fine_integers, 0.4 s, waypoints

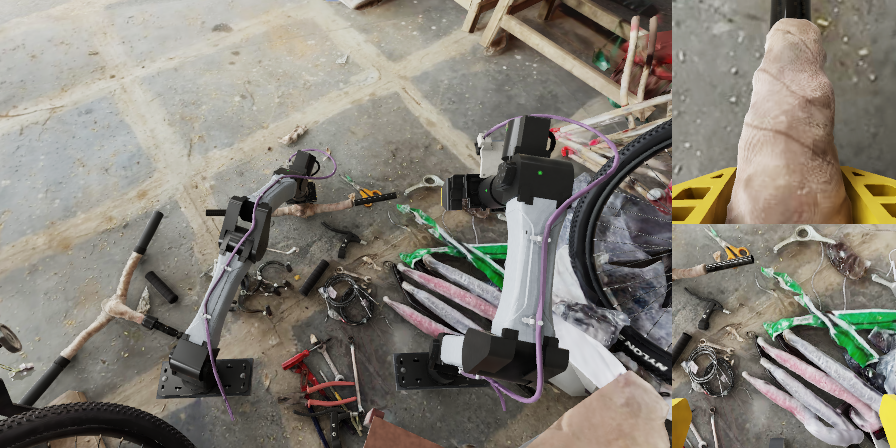R 277 -317 488, 47 0 -88, -3 -100 -1, 93. L 574 68 60, 41 -1 -91, 7 -100 4, 46. Camera -130 -30 1123, 49 -1 -87, -3 -100 -1
27742,-31697,48837,-30447,446,-7542,9300,57444,6752,6016,30439,1189,6481,4578

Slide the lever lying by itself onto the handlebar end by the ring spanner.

27736,-31690,48844,-30444,445,-7543,9300,57367,6880,6344,30502,1264,6434,8046
